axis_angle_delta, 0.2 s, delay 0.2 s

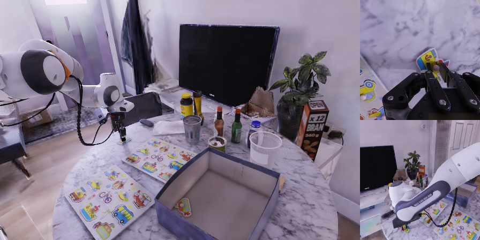R 623 414 19, -2 -1 -100, 38 92 -2, 23. Camera 147 -421 599, 66 58 -48, 64 -77 -6

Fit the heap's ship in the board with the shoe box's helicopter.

position: -0.1 0.2 -0.1; rotation: 0.61 -0.65 -0.46 1.0; gripper: 2.3
